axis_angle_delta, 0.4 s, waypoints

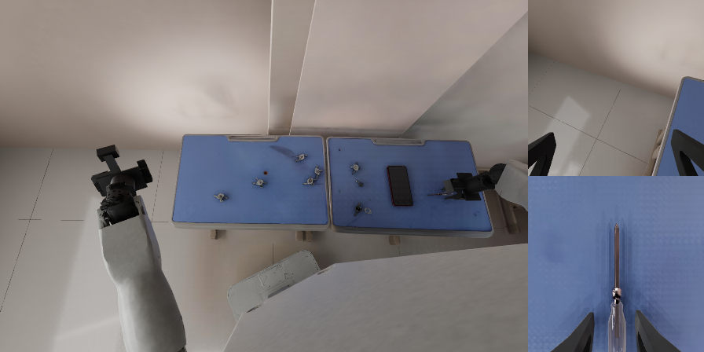R 126 -725 16, 9 24 -97, 93 -36 0, 32. L 606 273 267, 79 6 -60, -4 -99 -14, 89. Base. Head -26 70. Camera 180 29 975, 31 -15 -94, -43 -90 0

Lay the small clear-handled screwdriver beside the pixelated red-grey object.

right position: 0.1 0.0 -0.2; rotation: 0.55 -0.25 0.80 0.5; gripper: 3.2
left position: 0.0 0.0 0.0
base: 0.0 0.0 0.0
